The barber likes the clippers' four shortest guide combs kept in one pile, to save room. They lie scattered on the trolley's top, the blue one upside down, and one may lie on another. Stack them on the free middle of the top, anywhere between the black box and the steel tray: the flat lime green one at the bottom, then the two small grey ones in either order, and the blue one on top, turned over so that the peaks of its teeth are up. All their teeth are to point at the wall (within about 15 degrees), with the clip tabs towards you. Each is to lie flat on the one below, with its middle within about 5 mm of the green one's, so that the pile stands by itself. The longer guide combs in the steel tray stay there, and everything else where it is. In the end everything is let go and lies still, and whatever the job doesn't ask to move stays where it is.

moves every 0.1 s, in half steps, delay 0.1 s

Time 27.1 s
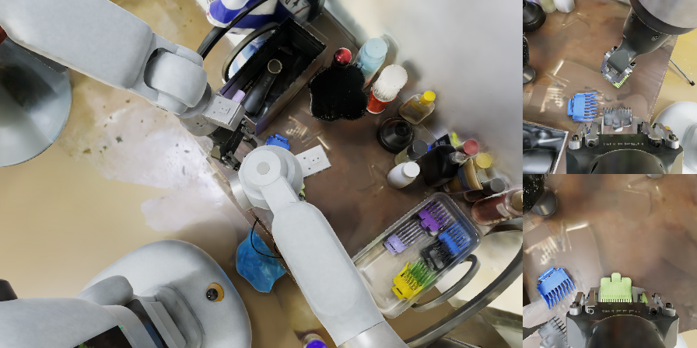C580 R509744285520598506538498408048e538646199 L491734296539590478452499412043e398601329

R497480498
R492464497
R493450500
R499464502
R503484502
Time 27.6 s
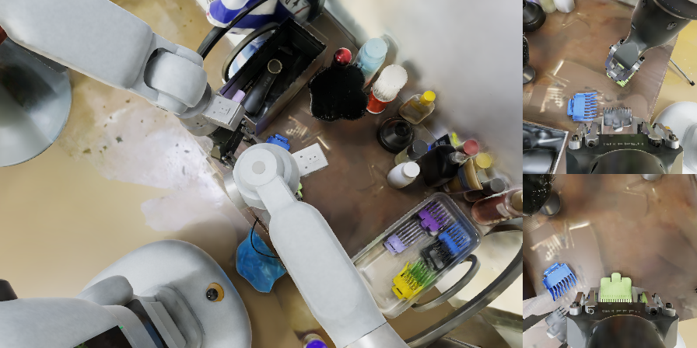C580 R508738284520598506538498408048e538644198 L491734296539590478452499412043e398601329

R503496500
R503496500
R503496500
R503496500
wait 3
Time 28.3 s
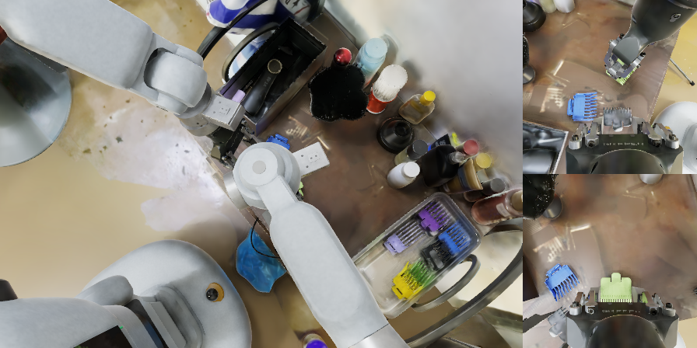C580 R508737284520598506538498408048e539643197 L491734296539590478452499412043e398601329

hold
R504498501512490497490
R510496503525482493490
R518498496526478492490
R519500494524478491490
R528500493515472494490
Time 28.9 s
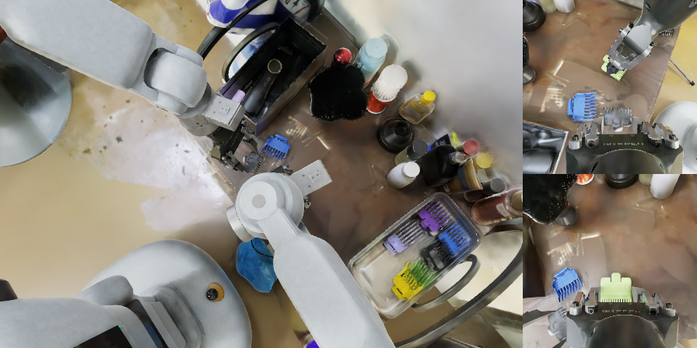C580 R511735286523594525549511414048e543642188 L491734296539590478452499412043e398601329

R533502492507468498490
R530500497497454488490
R514502495488436476490e497438510
R503502500483420470490e490422530
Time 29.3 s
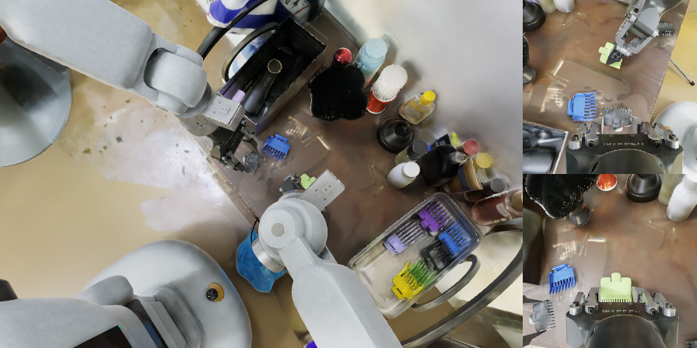C580 R515735284520592534574509433048e545638180 L491734296539590478452499412043e398601329

R507500500482412464490
R508502499480412463490
R504504495480410463490
R502502497480410463490e463408547
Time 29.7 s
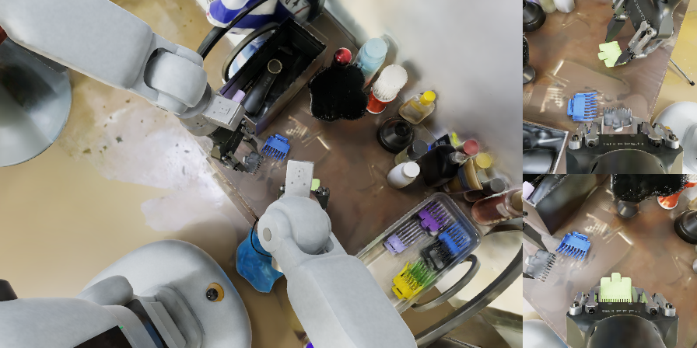C580 R516736283520591536598481493048e542624186 L491734296539590478452499412043e398601329

R504502495479412465490e449390559
R512500494479410462490
R513502492480410463490
R509502494481410461490e431422556
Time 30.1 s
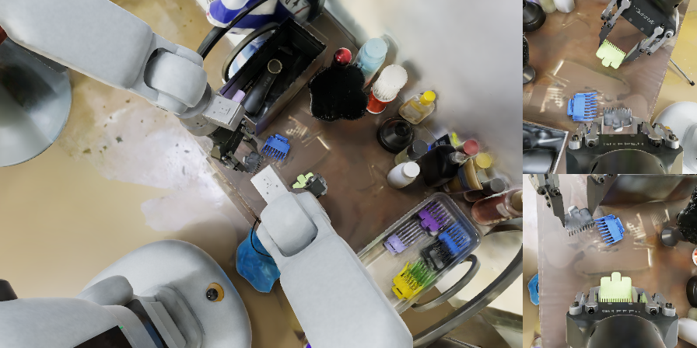C580 R517736281518591537572462558048e534607195 L491734296539590478452499412043e398601329

R511500496480410460490e453452537
R508502493479410462490
R504504495481412466490
R504502498484420468490e506508499
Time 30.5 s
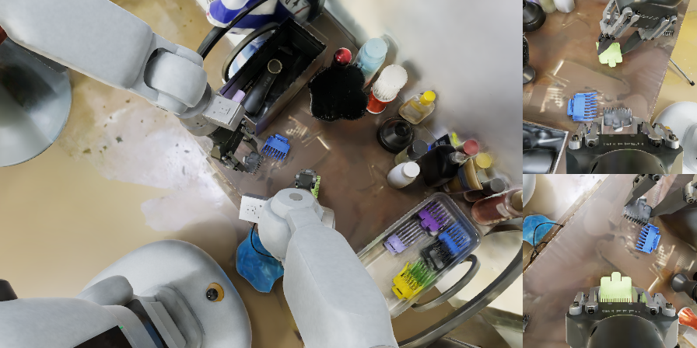C580 R520736281518591537506461592048e526598202 L491734296539590478452499412043e398601329

R502502497484430471490e508510496
R508506496480454493490
R517508497477474511490
R537500507479482512490e524532488
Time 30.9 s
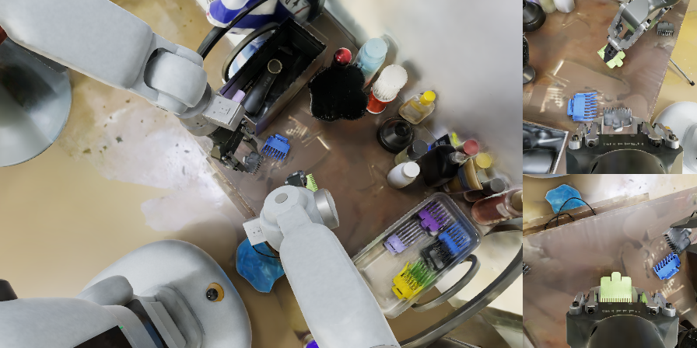C580 R520736281512594532461475588048e527599201 L491734296539590478452499412043e398601329

R536502505476486512490e530550493
R524506505475488517490
R521506508475488517490
R518508509475490517490e508568526
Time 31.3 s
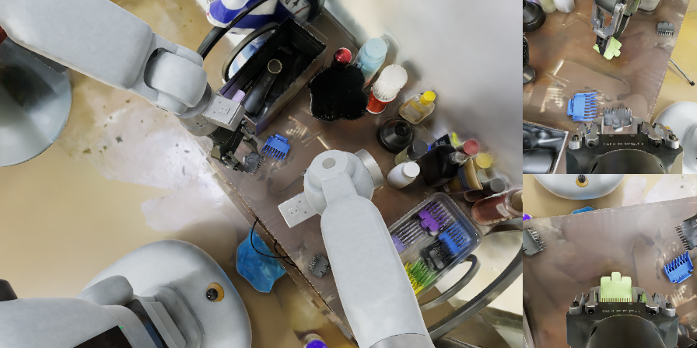C580 R526736280498599514452487587048e531607202 L491734296539590478452499412043e398601329

R516508509474490518490e516594522
R508514509475492521490
R507516510476492519490
R500524510489496512490
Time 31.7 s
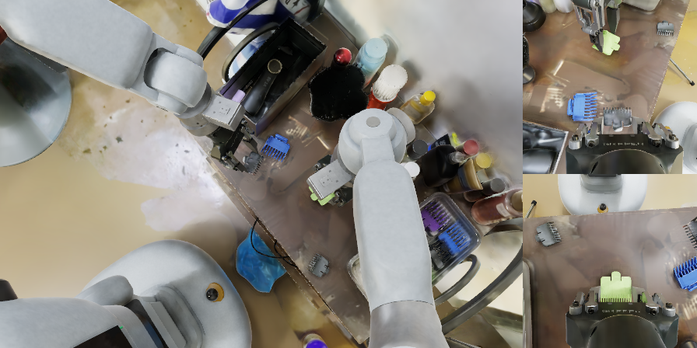C580 R529737279486599492445499583048e533623206 L491734296539590478452499412043e398601329

R487534510501504508490
R496526499
R500520497
R500514497
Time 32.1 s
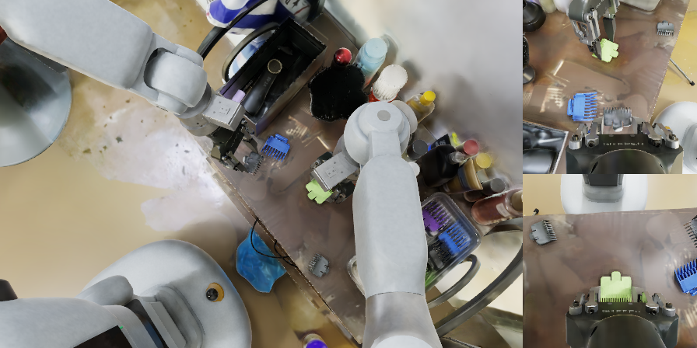C580 R527742281481598490444498583048e533636207 L491734296539590478452499412043e398601329

R501512496
R502510497498500499514
R500508497498500499511
R501506498498500499508
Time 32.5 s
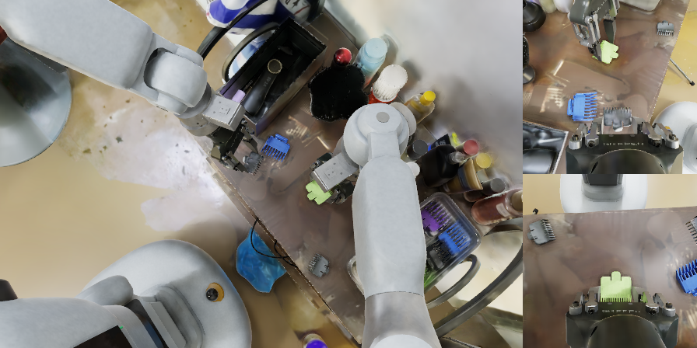C580 R527743281481598490445498583053e533637207 L491734296539590478452499412043e398601329

R500504497
R498504499
R498504499
R498504499
R503488500
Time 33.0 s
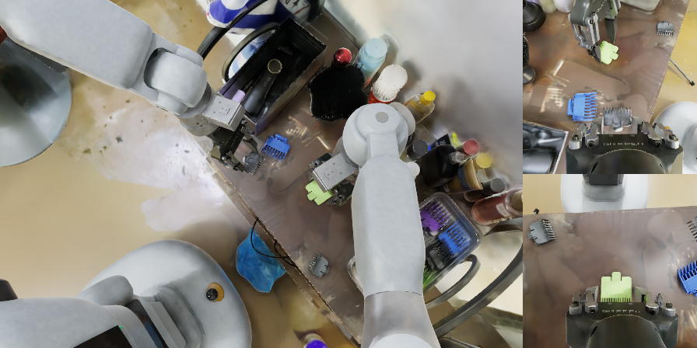C580 R527743280482598490445498583058e533637207 L491734296539590478452499412043e398601329

R506470502
R510446510
R516430512
R513452510e497464500
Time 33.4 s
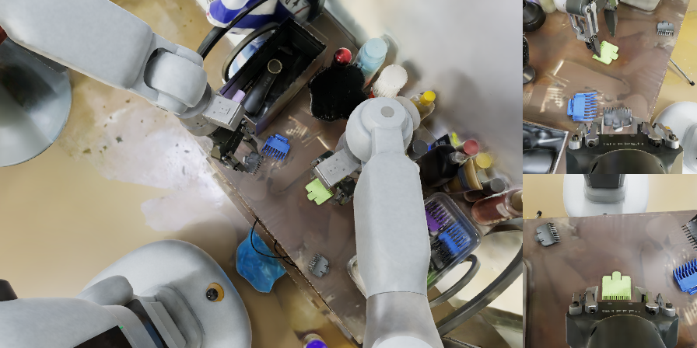C580 R528737281481598489445499583058e533635207 L491734296539590478452499412043e398601329

R508480506e499480502
hold
hold
hold
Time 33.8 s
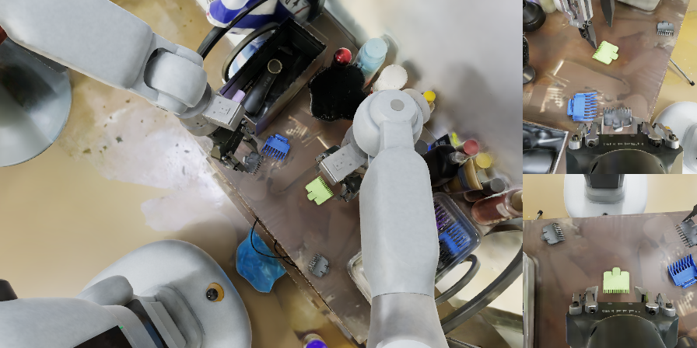C580 R529733281482598489445499583058e533630206 L491734296539590478452499412043e398601329

hold
R498488496512498491492
R498478493521496481492
R494480485516496485494
R489482482513496490500
R493480480514496488500
